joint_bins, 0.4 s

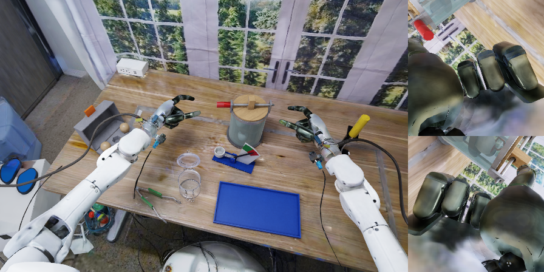R joints -38 -36 -28 -75 24 7 7, 694 -152 180, 29 93 -20, -91 34 23, 81, tips -43 -122 243, -43 -222 242, -13 -141 144, 13 -141 142, 25 -150 134. L joints 42 43 27 -85 -23 1 -1, 679 176 179, 36 -90 -24, 87 41 -26, 79, tips -46 123 240, -48 219 236, -10 148 141, 10 148 135, 28 157 124. Camera 38 19 895, 59 11 -80, 19 -98 0

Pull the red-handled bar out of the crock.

173 119 101 132 88 116 162 191 129 125 128 130 133 129 128 128 128 128 128 128 128 128 128 85 142 157 106 171 174 102 175 130 132 128 130 122 129 128 128 128 128 128 128 128 128 128
